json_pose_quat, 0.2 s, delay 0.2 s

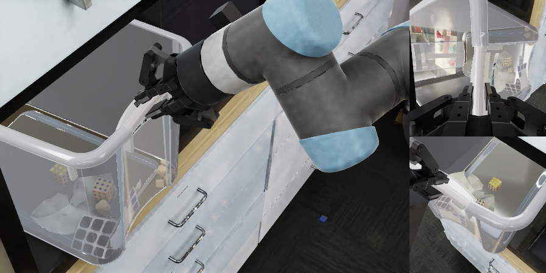R 714 10 282, 70 7 -71, -71 -6 -70, 15. Camera 326 479 855, 37 -58 -73, -84 -54 0
{"arm": {"position": [0.714, 0.010, 0.282], "rotation": [0.281, -0.684, 0.624, -0.255], "gripper": 0.015}}

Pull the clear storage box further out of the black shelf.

{"arm": {"position": [0.697, 0.011, 0.283], "rotation": [0.281, -0.683, 0.624, -0.255], "gripper": 0.000}}
